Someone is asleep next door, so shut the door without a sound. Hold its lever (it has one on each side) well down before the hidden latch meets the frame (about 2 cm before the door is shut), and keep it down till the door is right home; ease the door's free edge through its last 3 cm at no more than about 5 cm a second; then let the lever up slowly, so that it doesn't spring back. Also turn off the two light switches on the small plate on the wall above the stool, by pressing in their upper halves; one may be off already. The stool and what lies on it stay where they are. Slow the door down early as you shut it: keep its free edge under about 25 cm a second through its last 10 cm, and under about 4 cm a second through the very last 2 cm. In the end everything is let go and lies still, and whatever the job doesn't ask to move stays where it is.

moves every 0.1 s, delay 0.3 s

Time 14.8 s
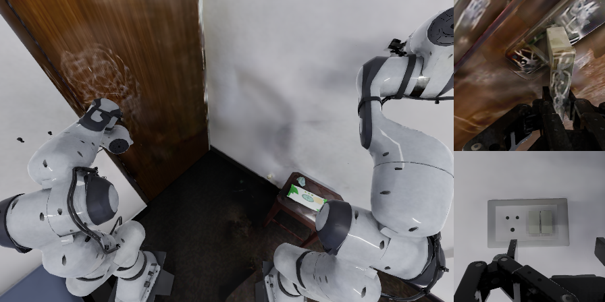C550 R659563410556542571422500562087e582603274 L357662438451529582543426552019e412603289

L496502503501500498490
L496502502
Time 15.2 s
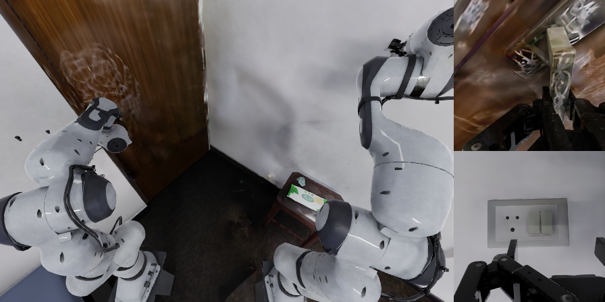C550 R659563410556542571422500562087e582603274 L355663439452529583544426552018e410603290

L496502502
L496502502
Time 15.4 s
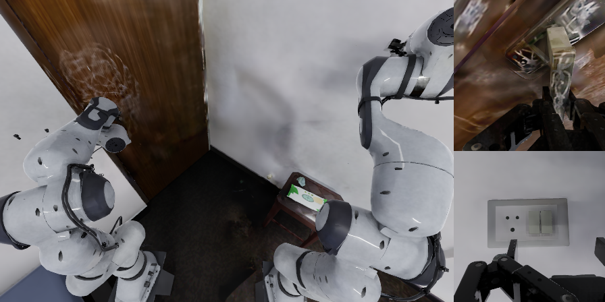C550 R659563410556542571422500562087e582603274 L355663440452529583544426551019e409603291

L496502502
L496502502
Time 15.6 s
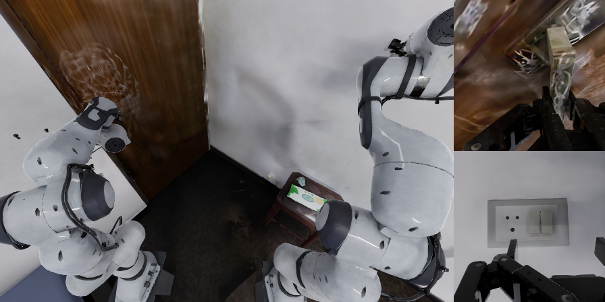C550 R659563410556542571422500562087e582603274 L355663440453530583545427551018e409603291

L496502502
L496502502
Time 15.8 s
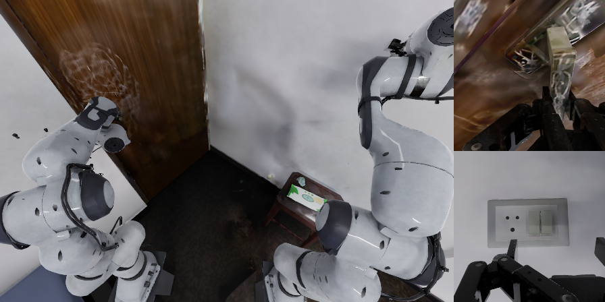C550 R659563410556542571422500562087e582603274 L355663440453530583545427551018e409603291

L496502502
L496502502
L496502502
L496502502
L496502502
L496502502
L496502502
L496502502
L497500503504499497490
L498499504506499495490
L499498504508499494490
L499497505509499493490
L499496505510499492490
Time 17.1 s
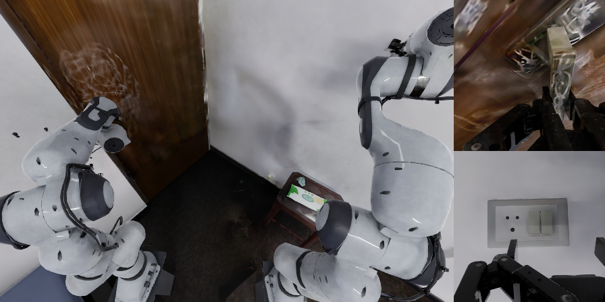C550 R659563410556542571422500562087e582603274 L355662440454529584543424549018e408603291

L499496505510499492490
L499496505510499492490
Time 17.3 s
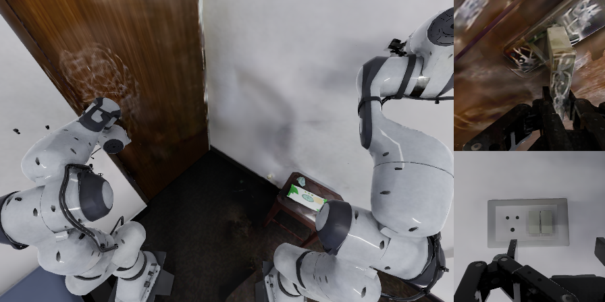C550 R659563410556542571422500562087e582603274 L355661440455527585540420546018e408603290

L499495505511499492490
L499495505511499492490
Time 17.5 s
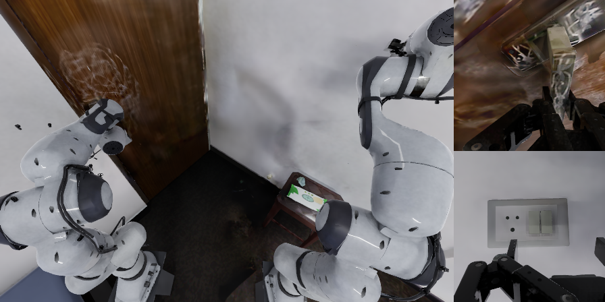C550 R659563410556542571422500562087e582603274 L356660441457523587534414539018e408603290

L499495505511499492490
L499495504510499493490
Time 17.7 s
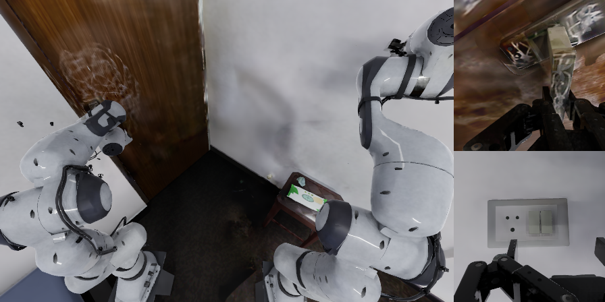C550 R659563410556542571422500562087e582603274 L356659441458521588530411535018e408603290

L499495504510499493490
L499495504510499493490
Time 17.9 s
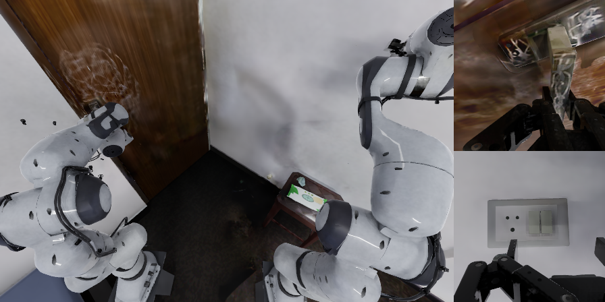C550 R659563410556542571422500562087e582603274 L357657442459516590523407528018e408603289

L499495504509500493490
L499496504508500494490
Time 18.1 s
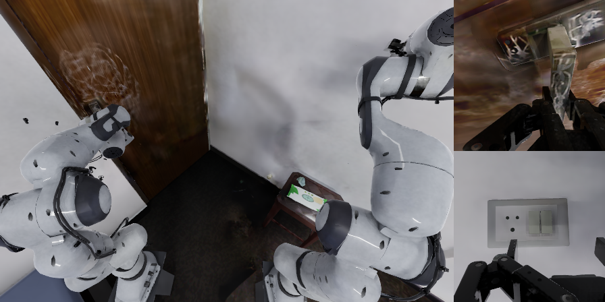C550 R659563410556542571422500562087e582603274 L357657442459514590520405523018e408603289

L499496504508500494490
L499496504508499494490
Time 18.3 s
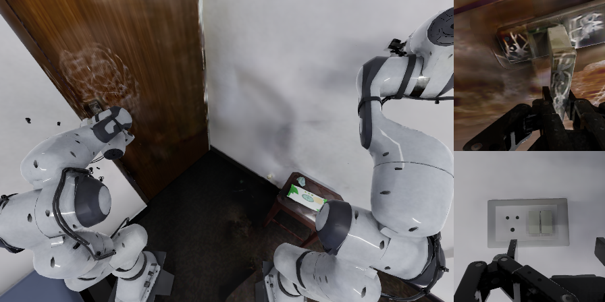C550 R659563410556542571422500562087e582603274 L357655442460510591515403518018e408603288

L499496504507499495490
L499497504505499496490
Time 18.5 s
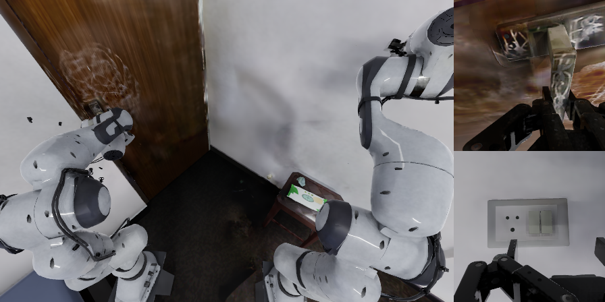C550 R659563410556542571422500562087e582603274 L357655442460508591512402513018e408603288

L499497504505500496490e492500500
L499497504505500496490e492500500
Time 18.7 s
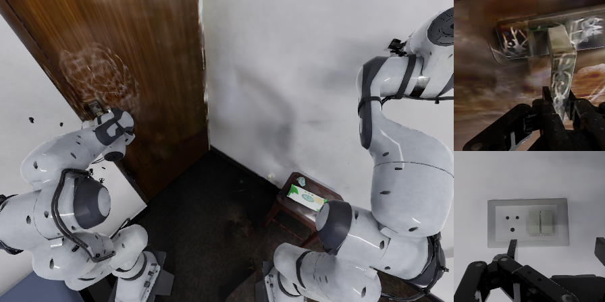C550 R659563410556542571422500562087e582603274 L357654443460505592508401509018e408603287

L499497504505500496490
L499497503504499496490
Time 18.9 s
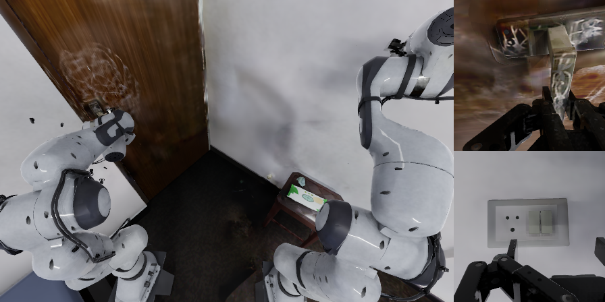C550 R659563410556542571422500562087e582603274 L357653443460503592505400506018e407602287

L500497502504499497490
L501497502504499498530
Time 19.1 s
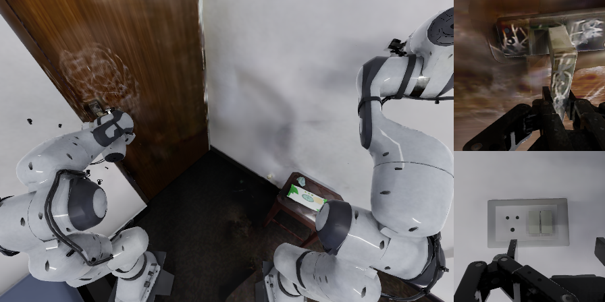C550 R659563410556542571422500562087e582603274 L357653443460502592503400504018e407602287

L501496502503499498530
L501497502502499498530
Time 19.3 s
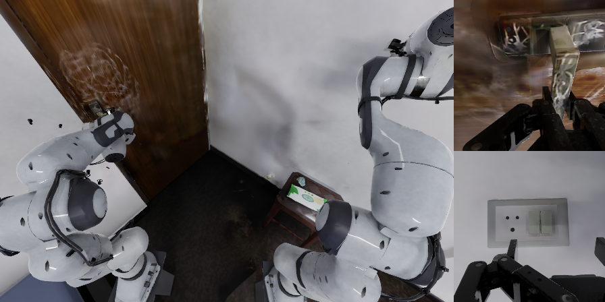C550 R659563410556542571422500562087e582603274 L357653443460502592502400503018e407602287

L503496501502500498521
L507496494502500499540
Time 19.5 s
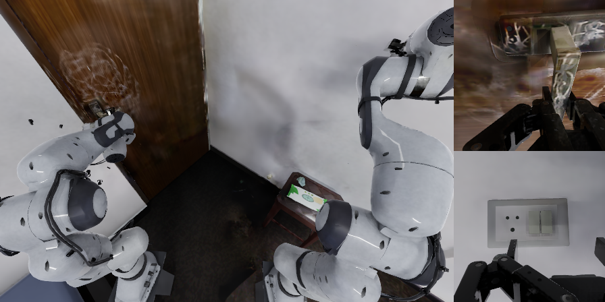C550 R659563410556542571422500562087e582603274 L357653443460501592502400502027e406602287

L511495486502500499540
L514492478501500499539
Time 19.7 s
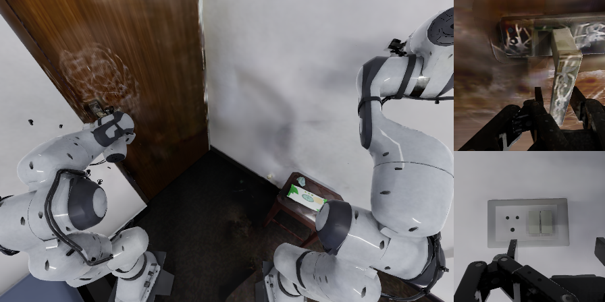C550 R659563410556542571422500562087e582603274 L356653443459501591501400502045e406602287

L515489476501500499534
L516481473501500499525
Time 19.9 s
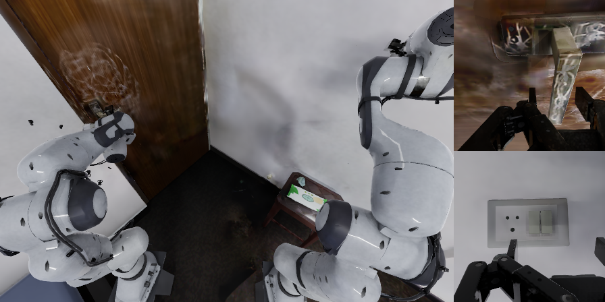C550 R659563410556542571422500562087e582603274 L358653441460501592501400501054e408602284

L517474470502500499516e510504459
L515475473501500499508e505505462
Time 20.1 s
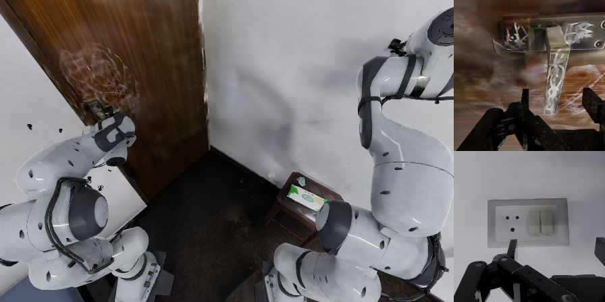C550 R659563410556542571422500562087e582603274 L360651437460501592501400501067e410602280

L511482480
L504493492
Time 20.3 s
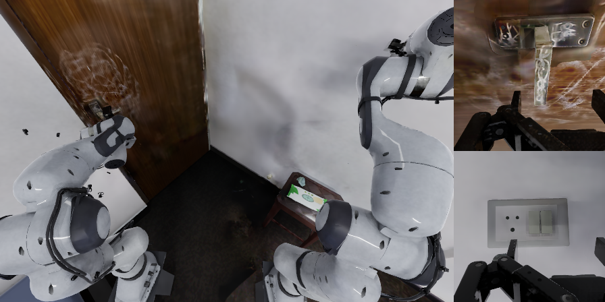C550 R659563410556542571422500562087e582603274 L362647431460500592501400501084e413603274

L503497499
hold
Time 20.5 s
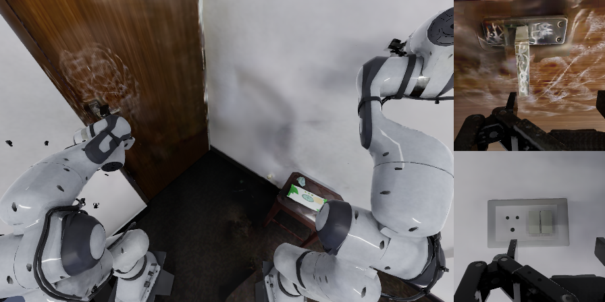C550 R659563410556542571422500562087e582603274 L365642425460501592501400501088e414604266

L502498501
L502497501
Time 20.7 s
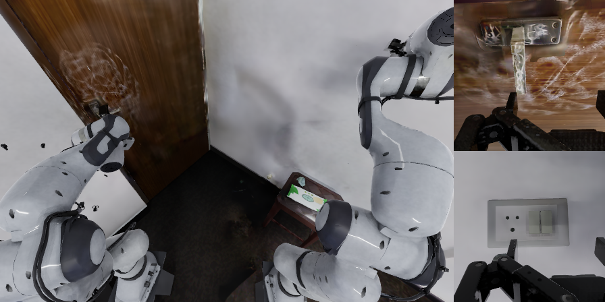C550 R659563410556542571422500562087e582603274 L365642424460501592501400501088e414604264

L502497501
L501498500
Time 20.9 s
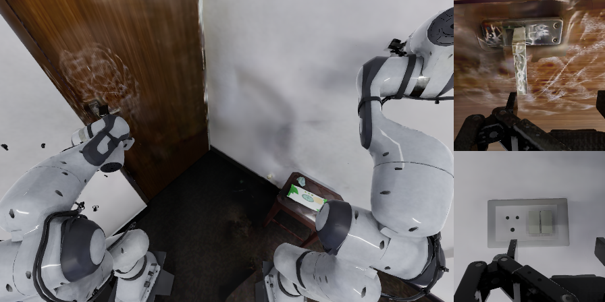C550 R659563410556542571422500562087e582603274 L365642424460501592501400501088e414604264

hold
hold
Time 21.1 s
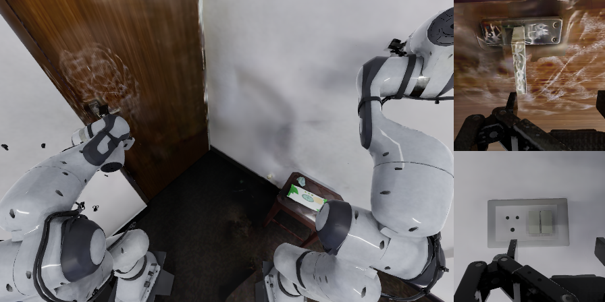C550 R659563410556542571422500562087e582603274 L366641424460501592500400501088e414604264

hold
hold
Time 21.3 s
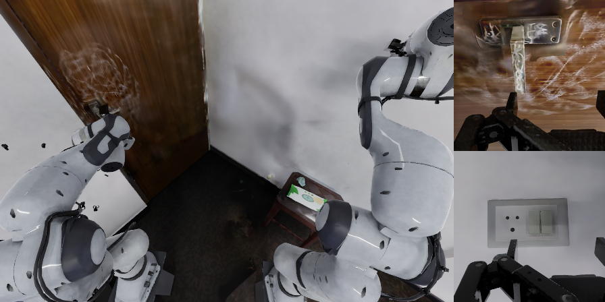C550 R659563410556542571422500562087e582603274 L366641424460501592500400501088e414604265

hold
hold
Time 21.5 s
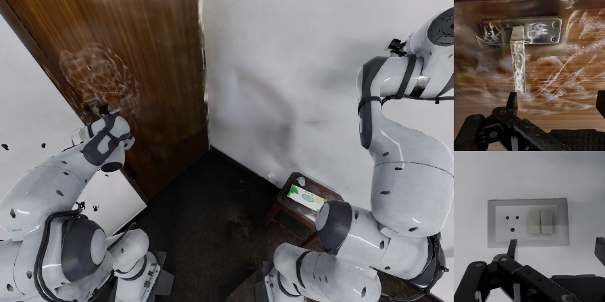C550 R659563410556542571422500562087e582603274 L366641424460500592500400500088e414604264

hold
hold
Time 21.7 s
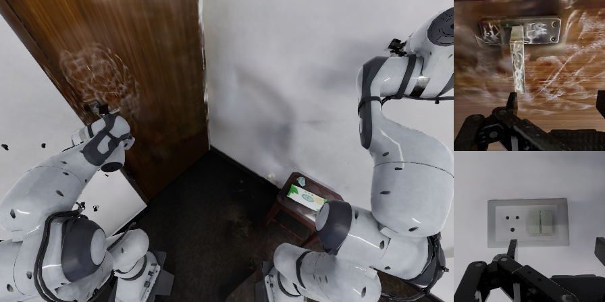C550 R659563410556542571422500562087e582603274 L366641424460500592500400500088e414604264

hold
hold
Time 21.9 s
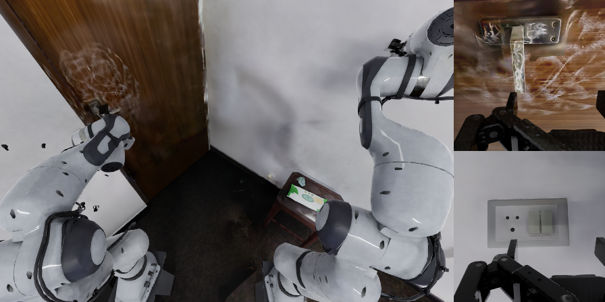C550 R659563410556542571422500562087e582603274 L366641424460500592500400500088e414604264

hold
hold
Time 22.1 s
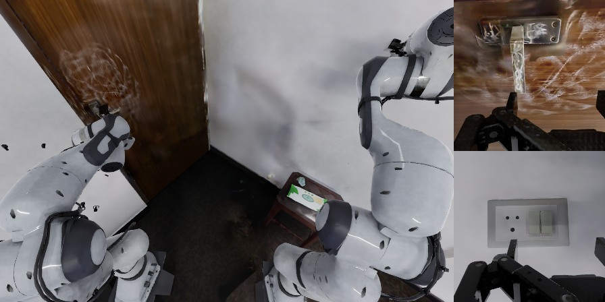C550 R659563410556542571422500562087e582603274 L366641424460500592500400500088e414604264

hold
hold
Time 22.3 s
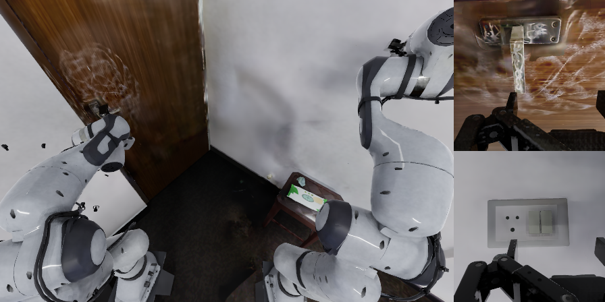C550 R659563410556542571422500562087e582603274 L366641424460500592500400500088e414604264

done
